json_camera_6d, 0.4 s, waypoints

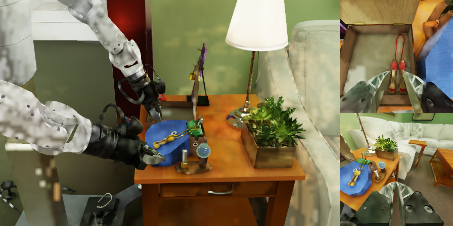R -29 126 866, 78 30 55, 39 45 -80, 7. L -42 20 1305, 43 80 42, -5 48 -87, 31. Camera 681, 0 -87 -49
{"right": {"position": [-0.029, 0.126, 0.866], "rotation": [0.491, -0.840, -0.232, 0.391, 0.450, -0.803], "gripper": 0.007}, "left": {"position": [-0.042, 0.020, 1.305], "rotation": [0.900, -0.357, -0.248, -0.050, 0.483, -0.874], "gripper": 0.031}}

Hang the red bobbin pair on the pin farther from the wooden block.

{"right": {"position": [-0.029, 0.126, 0.866], "rotation": [0.491, -0.840, -0.232, 0.391, 0.450, -0.803], "gripper": 0.007}, "left": {"position": [-0.043, 0.033, 1.303], "rotation": [0.900, -0.359, -0.247, -0.049, 0.481, -0.876], "gripper": 0.030}}
